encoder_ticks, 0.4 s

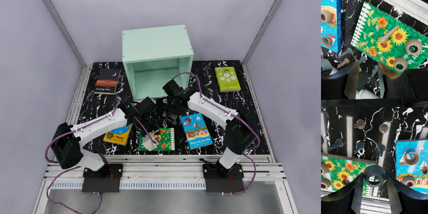R joints 41 97 78 -50 8 32, 275 -64 129, 37 13 -92, 14 -99 -9, 37. L joints -50 83 62 -53 28 104, 170 32 134, -19 -50 -84, -42 82 -39, 31. Camera -170 -14 957, 51 3 -86, 1 -100 -2
2518,3154,2935,1480,2143,2410,37,1478,2989,2758,1442,2369,3234,31

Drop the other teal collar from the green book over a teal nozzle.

2519,3220,2908,1524,2186,2413,24,1333,3025,2786,1357,2165,3292,31
